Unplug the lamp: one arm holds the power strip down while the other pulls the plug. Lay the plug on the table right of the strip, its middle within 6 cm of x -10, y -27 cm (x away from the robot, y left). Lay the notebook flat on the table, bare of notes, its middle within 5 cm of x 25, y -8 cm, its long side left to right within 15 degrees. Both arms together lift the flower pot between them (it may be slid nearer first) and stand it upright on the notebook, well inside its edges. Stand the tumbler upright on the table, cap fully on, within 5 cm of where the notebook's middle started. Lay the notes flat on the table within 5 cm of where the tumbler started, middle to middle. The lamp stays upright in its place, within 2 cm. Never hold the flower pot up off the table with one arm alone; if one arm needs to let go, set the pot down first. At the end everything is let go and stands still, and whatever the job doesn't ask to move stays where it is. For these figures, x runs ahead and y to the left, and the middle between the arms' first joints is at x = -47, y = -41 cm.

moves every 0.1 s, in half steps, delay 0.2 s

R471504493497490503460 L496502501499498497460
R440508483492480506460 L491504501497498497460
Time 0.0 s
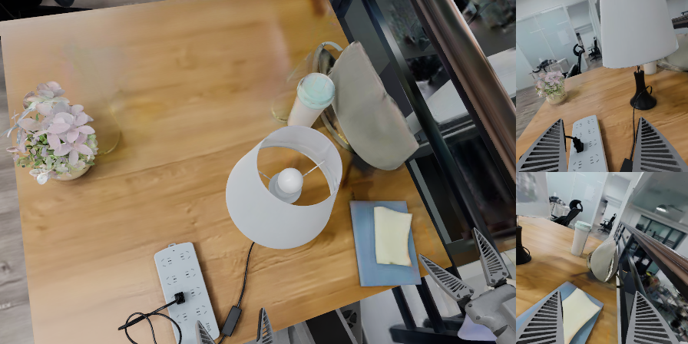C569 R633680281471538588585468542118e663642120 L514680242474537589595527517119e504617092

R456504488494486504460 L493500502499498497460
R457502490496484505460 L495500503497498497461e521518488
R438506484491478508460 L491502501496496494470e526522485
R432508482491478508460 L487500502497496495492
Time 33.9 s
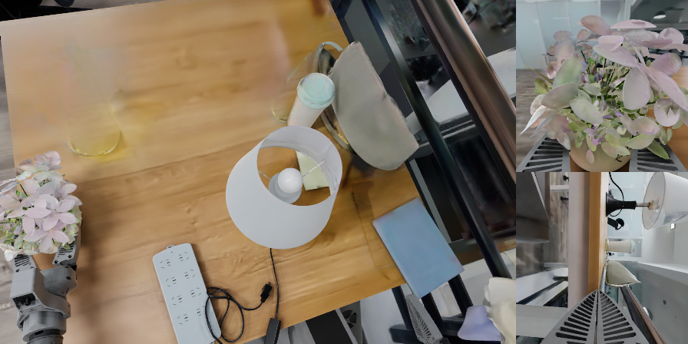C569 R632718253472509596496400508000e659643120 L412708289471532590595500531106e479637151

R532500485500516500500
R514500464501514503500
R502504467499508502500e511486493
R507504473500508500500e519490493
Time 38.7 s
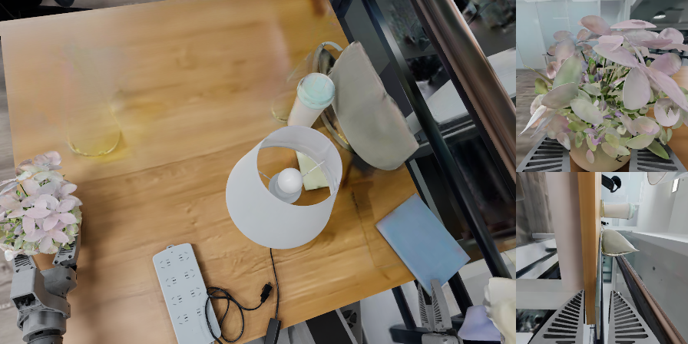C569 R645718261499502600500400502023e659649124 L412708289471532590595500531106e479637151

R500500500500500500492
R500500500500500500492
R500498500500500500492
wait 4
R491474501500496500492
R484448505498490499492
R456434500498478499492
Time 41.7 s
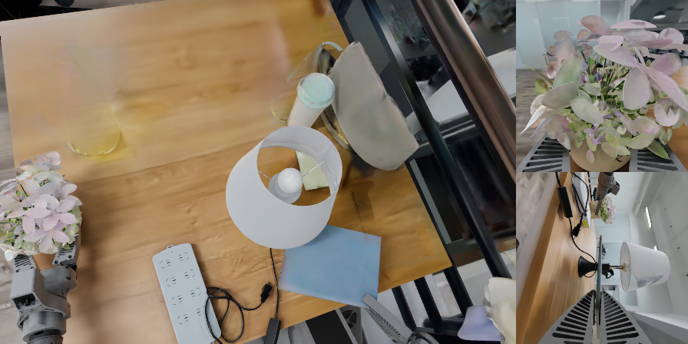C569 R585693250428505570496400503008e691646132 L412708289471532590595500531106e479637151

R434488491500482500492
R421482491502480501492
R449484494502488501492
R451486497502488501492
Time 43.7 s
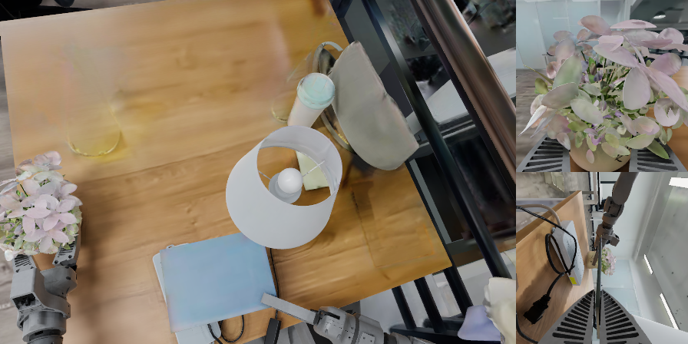C569 R528691251407508535492400502008e670677164 L412708289471532590595500531106e479637151

R438502522498494499492
R428500529500492500492
R453494523
R457496528
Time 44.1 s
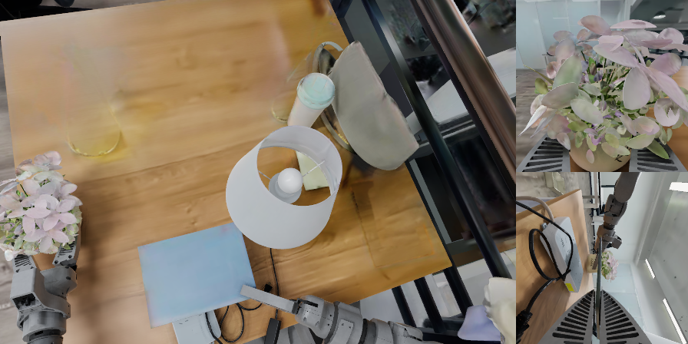C569 R517692256405509531492400502008e662681172 L412708289471532590595500531106e479637151

R450504537498498499492
R441504546
R459498529
R466500535500500500492
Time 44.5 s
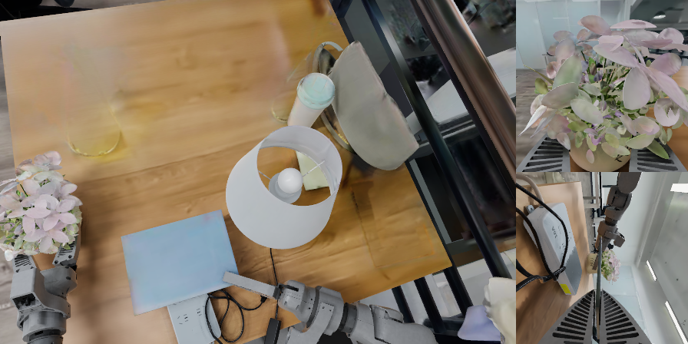C569 R508694263405510531491400502008e653683180 L412708289471532590595500531106e479637151

R463504549499502497492
R456506559499502496492
R469498538
R470500541498502499492
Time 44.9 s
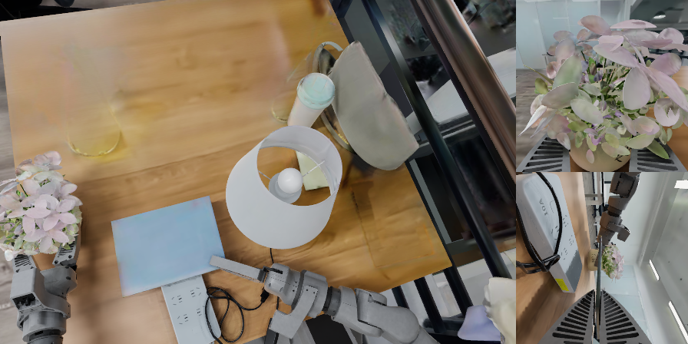C569 R502696272406512531488401503008e646682188 L412708289471532590595500531106e479637151

R466508552499504497492
R461508563499506497492
R472500541
R474504540501502498492
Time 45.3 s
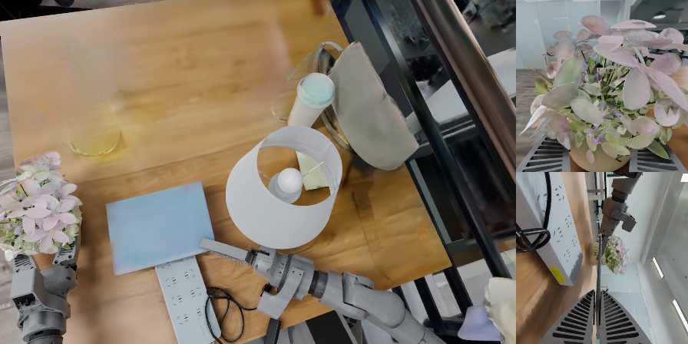C569 R496698282407514534486401505008e638681195 L412708289471532590595500531106e479637151

R471512552501504496492
R470510555501504496492
R476508547501504498492
R483512541
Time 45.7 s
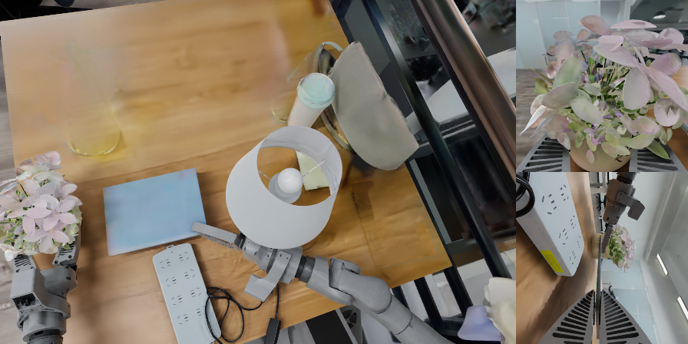C569 R491701290408517536484401506008e632679202 L412708289471532590595500531106e479637151

R489512534501504498492
R491508527
R493506523
R495506522501502498492
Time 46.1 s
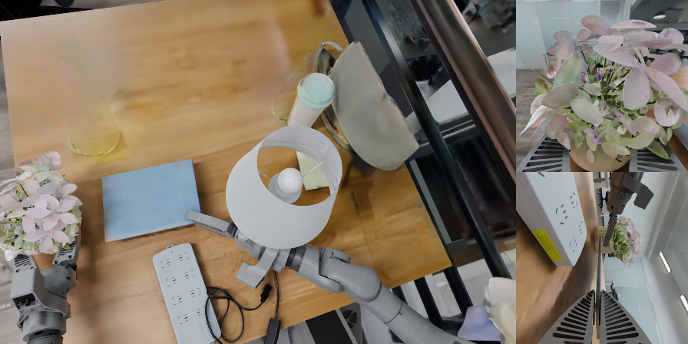C569 R489704296409518537483402507008e628676207 L412708289471532590595500531106e479637151

R498504520
R498502518
R497502516
R496500513500502500492
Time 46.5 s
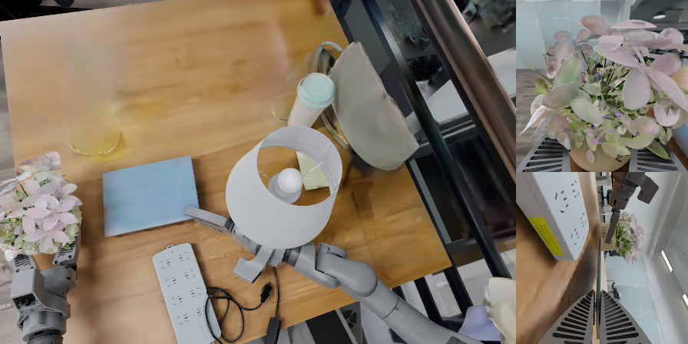C569 R488706299409519538482402507008e626675209 L412708289471532590595500531106e479637151

R498502514
R500502515e502498513
R499500510
R498498506
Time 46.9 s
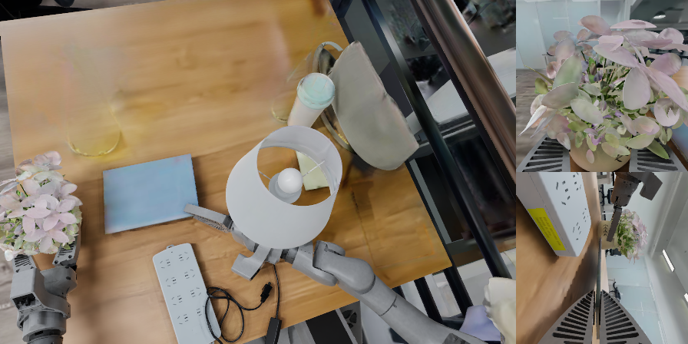C569 R488707301410520538482402508008e625674210 L412708289471532590595500531106e479637151

R499496504
R497496501
hold
R498496499
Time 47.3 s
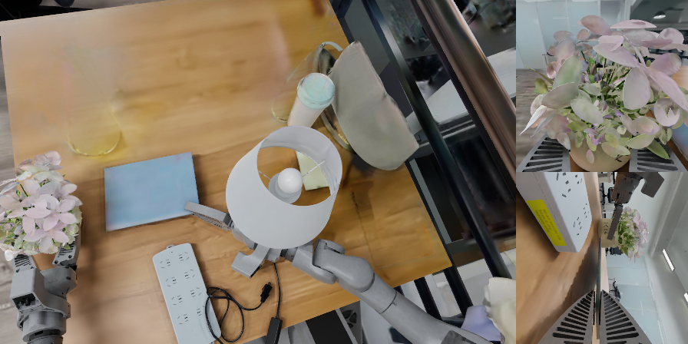C569 R488707301410520538482402507008e625674211 L412708289471532590595500531106e479637151

R498496499
R498496499
R498496499
R498496499
R500496500
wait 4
R498500499500502500540
R498500499500502500540
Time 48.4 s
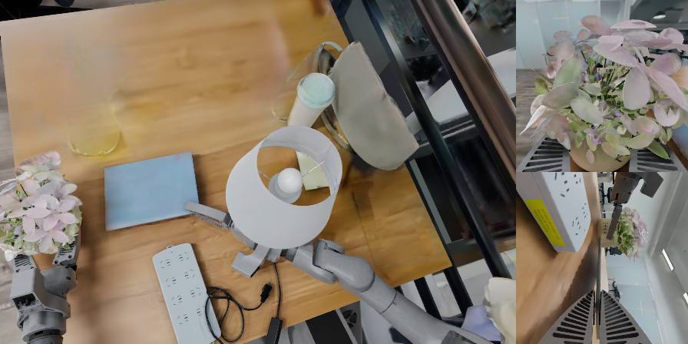C569 R488707302410519538482402507008e625674211 L412708289471532590595500531106e479637151

R499502497501500498540
R501504498501498498530
R501506498501500498521
R501506498501500498509
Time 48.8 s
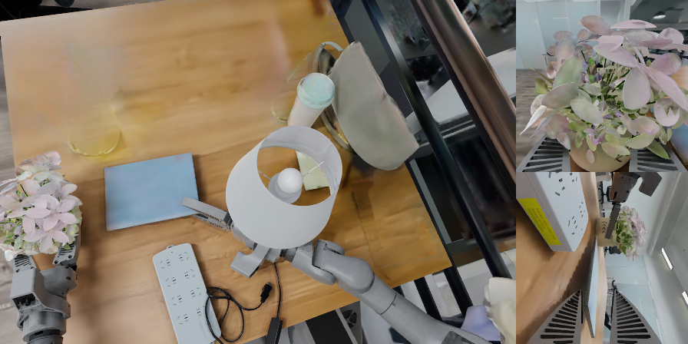C569 R487706302410519539482402507062e625674211 L412708289471532590595500531106e479637151

R501506498
R499506497
R499506497
R516504490
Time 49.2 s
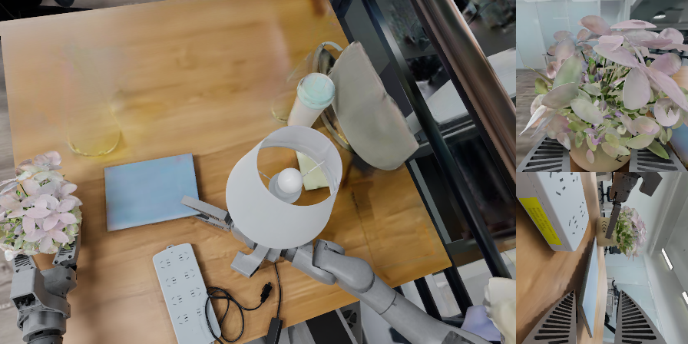C569 R488706302410519539482402507070e626675211 L412708289471532590595500531106e479637151

R532504485
R544510481
R547512484
R531512489
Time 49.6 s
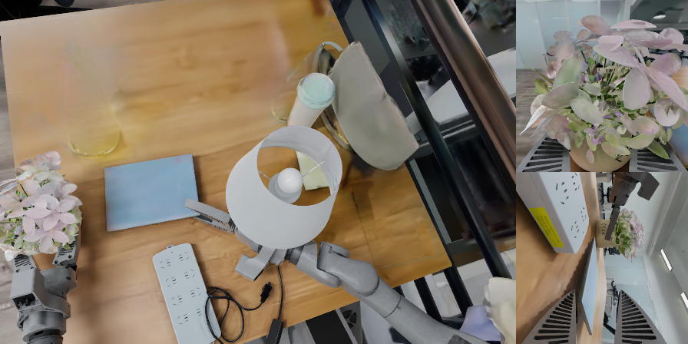C569 R492705299410519539482402506070e629676208 L412708289471532590595500531106e479637151

R526510492
R528506492
R528510490
R521512494
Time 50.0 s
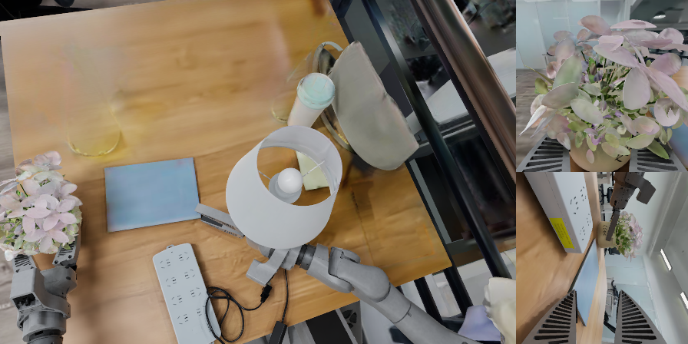C569 R497705297410519539482402506070e634679205 L412708289471532590595500531106e479637151

R518510495
R518508497
R516510497
R516510497
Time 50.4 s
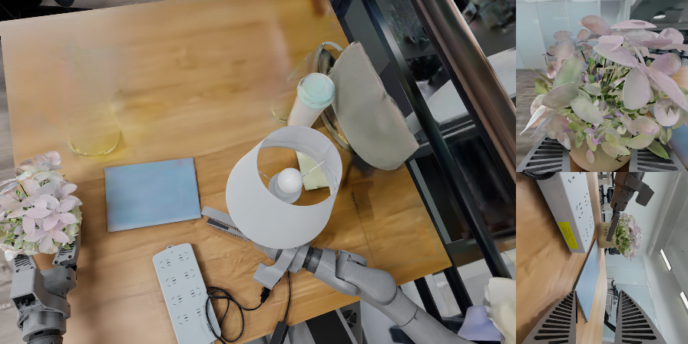C569 R500705296410519539482402506070e637680203 L412708289471532590595500531106e479637151

R516508497
R516508497
R513508498
R509510499
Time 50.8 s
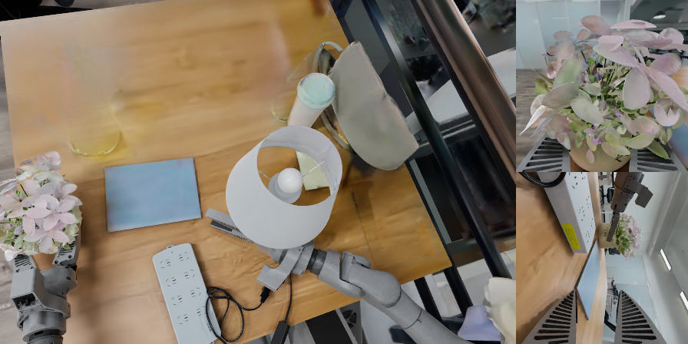C569 R502705295410519539482402506070e639681202 L412708289471532590595500531106e479637151

R506510502
R506508502
R506508502
R505508504
R503508503
R503506503
R503508503
R503508503
R505508504
R503506503
R503506503
R503506503
R495498490499496497460 L513500479500506500490
R486490477497492495460 L526500460500514500490
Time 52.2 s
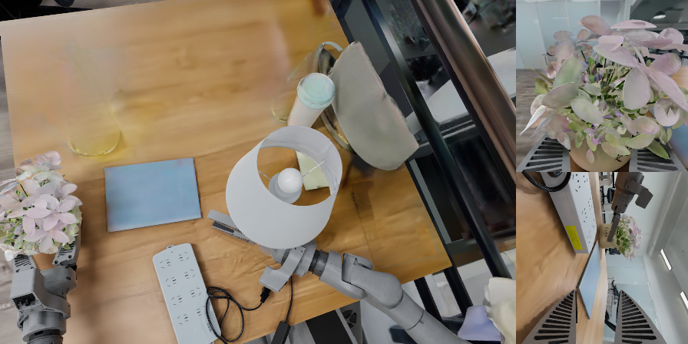C569 R503706294410519539482402506070e640681202 L412708289471532590595500531106e479637150

R471478465499488496460 L536504448500518500490
R460476460499486496473 L538502447500518500490
R455484464499488496481 L540504448500520500490
R454492473499490497500 L543504451500520500490
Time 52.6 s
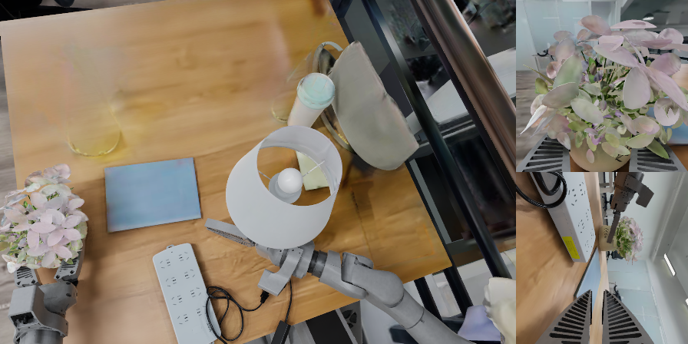C569 R499703288408523532478403507000e638680203 L418708280481532593598500521106e479634146

R454502479499492497500 L541502457500520500490
R456504481499492497500 L546502460500522500490
R455506483501492498500 L548502467499524502490
R455506483501492498500 L549502472499524502490
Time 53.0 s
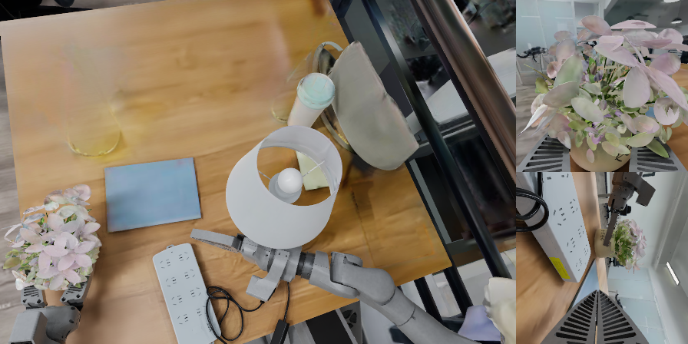C569 R490703284407524527477403506000e633678206 L427708271495532595600500506106e479632142

R500500500500500500500 L500500500500500500490
R500500500500500500500 L500500500500500500490
R498510499 L516500497500506500490
R494506498 L518500497500508500490
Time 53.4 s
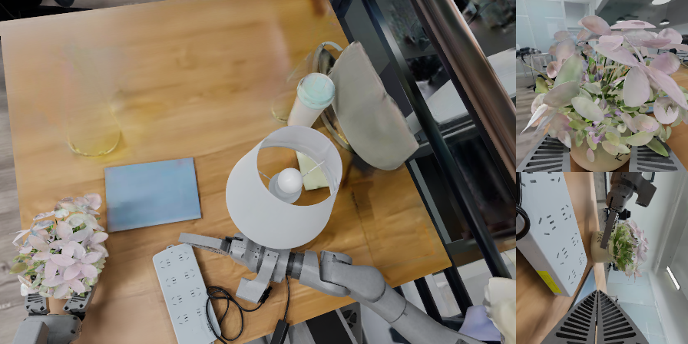C569 R486703283406524525477403506000e630677207 L428708270497532595600500503106e479631141

R497500497 L506500502
R499502497 L503500503
L503500503
L503500503
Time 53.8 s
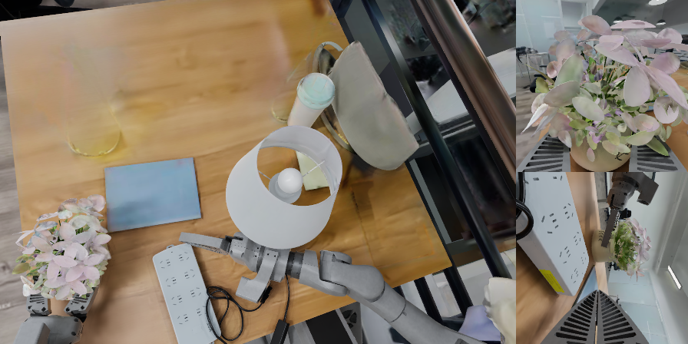C569 R486703282406524524477403507000e630677208 L430708269500532595600500500106e479631142

L504500501
R485504493 L518500495500506500490
R472504489501496498500 L533500490500512500490
R466502489 L540500488500518500490
R467500491503496499500 L538500487500518500490
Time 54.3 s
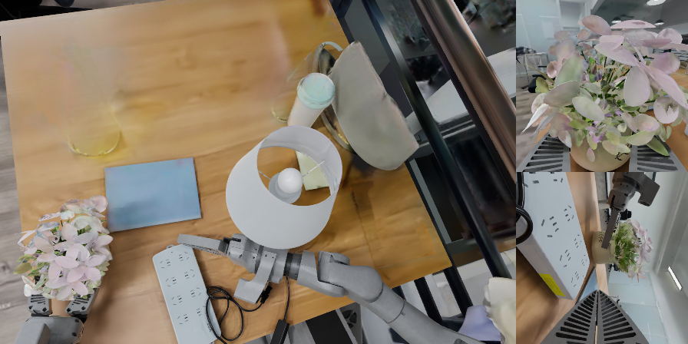C569 R483704281406525523476403507000e628676208 L433708268504532595600500496106e479631142

R466502489503496499500 L540500494499516502490
R467502491501496498500 L542500499499516502490
R478500495 L529500501500512500490
R480498498503498499500 L524500504500510500490e504512501
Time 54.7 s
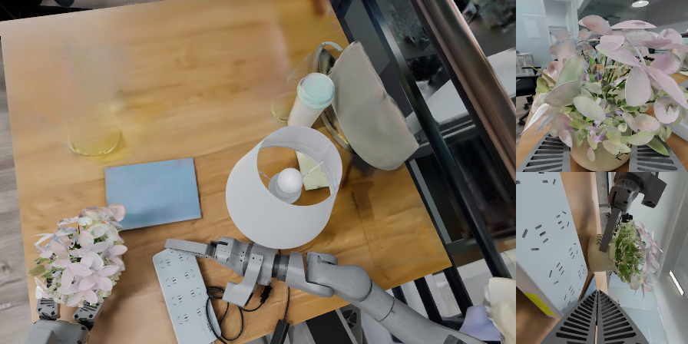C569 R476705278406526520475403505000e624674210 L440708266514532594599500485105e479632142

R478502495 L525500506500510500490e504512499
R480502496500498500500 L527502507500508500490
R488500498e500494515 L517500506
R490498497e501496515 L517500506500506500490
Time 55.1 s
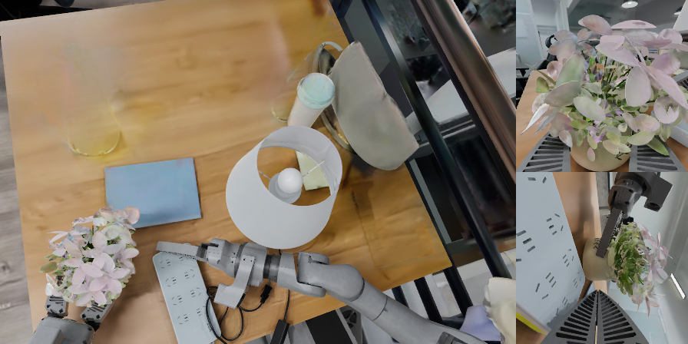C569 R473705277405526519474403505000e621672212 L443708267519532593598500480105e479633143

R494500506503500499500 L516500503500506500490
R492502504 L515500505
R491500501 L515500505500506500490
R492500499 L517500506500506500490
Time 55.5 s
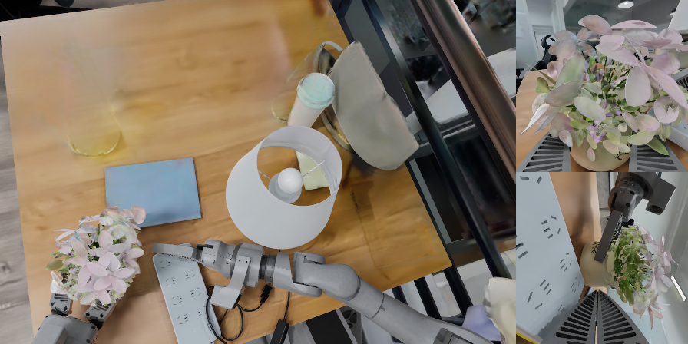C569 R471705276405526518474404503000e621671213 L446708267522532592597500477105e479634144

R492500499500498500500 L515500505500506500490
R494500500 L513500504
R496498499 L510500503
L506500502
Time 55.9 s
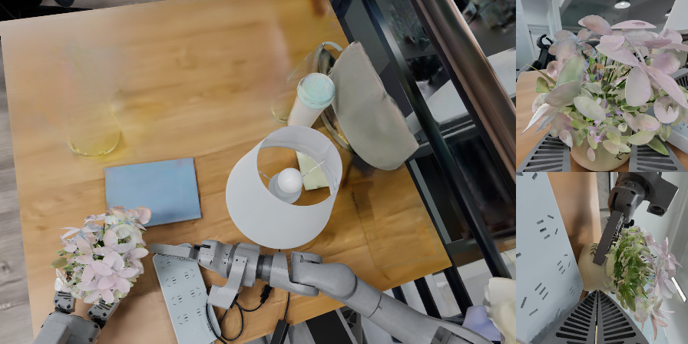C569 R469705276405526517474404503000e619670214 L448708268524532592597500474105e479634144

L506500502
L506500502
L506500502
L506500502
L506500502
L506500502
L506500502
L504500501
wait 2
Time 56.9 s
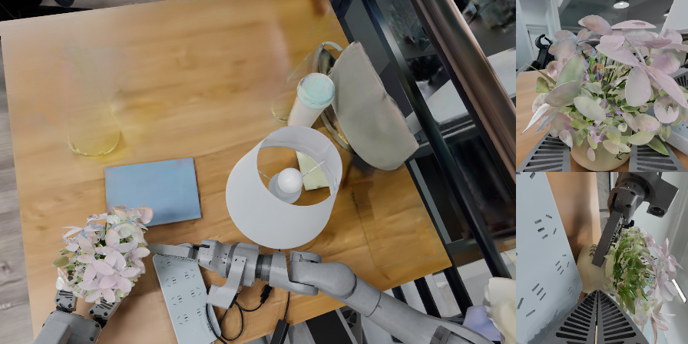C569 R469705276405526517474404503000e619670214 L448708268525532591597500474105e479634145

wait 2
R488500498
R476502496
R482498503
R484498503
R484500503
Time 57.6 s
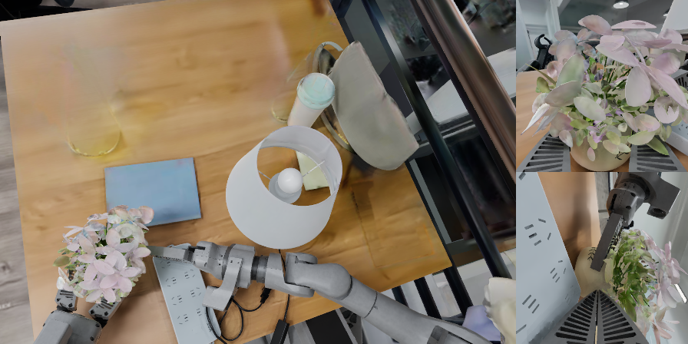C569 R466705275405526517474403504000e617668215 L448708268525532591596500474105e479634145

R482500503
R490500505
R491500503e502496513
R491502503e503496516
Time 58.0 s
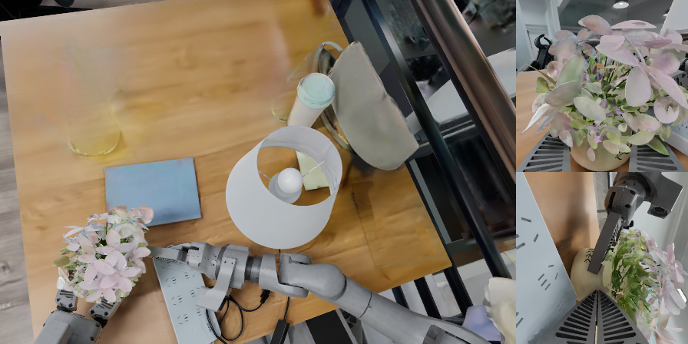C569 R463705275405526517474403504000e614666215 L448708268525532591596500474105e479634145

R493500510
R491500508 L504500499
R490500505 L506500500
R493500502 L509500499
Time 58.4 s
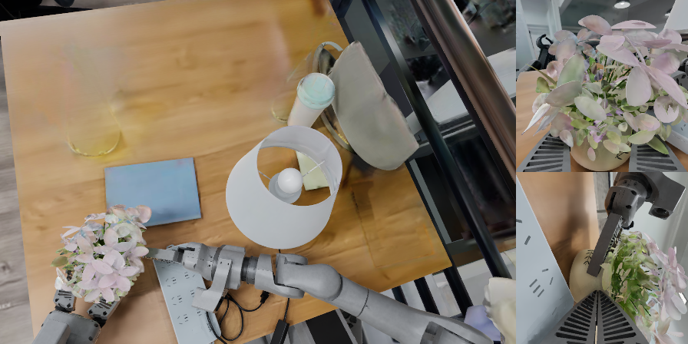C569 R461705274405526517474403503000e614665217 L447708268524532592597500475104e479634145

L513500500
L515500499
L515500499
L515500499
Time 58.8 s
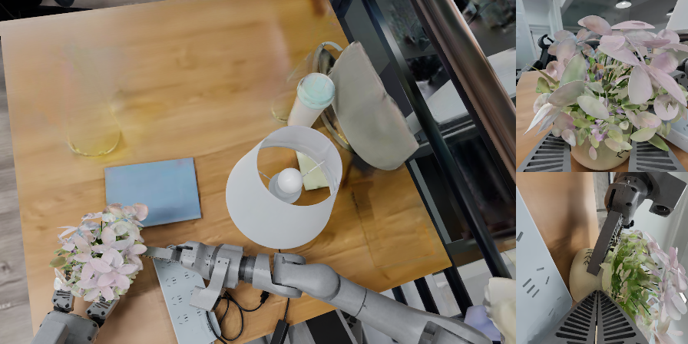C569 R460705275405526517474404503000e613665217 L446708268523532592597500476103e479633144

L515500499
L515500499
L515500500
L515500500
L515500499
L515500499
L515500500
L515500499
L515500499
R497482501499502502500 L514480502
R495464503501504504500 L513460504
R496446507502504507500 L517446507
R498442508501504509500 L520442511
R507450525501510509500 L529452528
R516460541503514511500e521514499 L538462546e499496496
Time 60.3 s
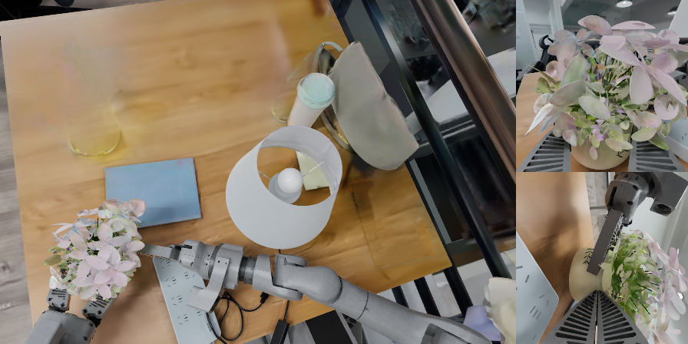C569 R460699276405524520476403503000e614666216 L446702269522533592597500476103e478629142

R524472556505518512500e521514500 L543470562502506501490e501514504
R526480563505520512500 L546478572504504499460
R514486536501512509500 L535482549504504499460
R514490536502512507500 L535484547504504499460
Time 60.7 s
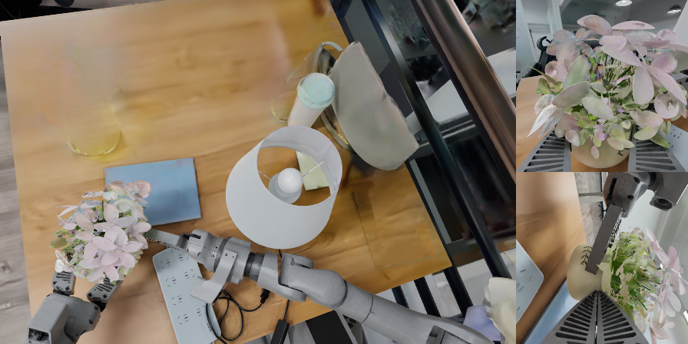C569 R465694287407517533483401504000e617668215 L450697279522534591597500476101e478628143

R521492551504516508500 L541488562
R527496559502520507500 L548490572503506499490
R527498559503522505500 L548492572503506499490
R526502557501522503500e498498499 L549494570505504497490
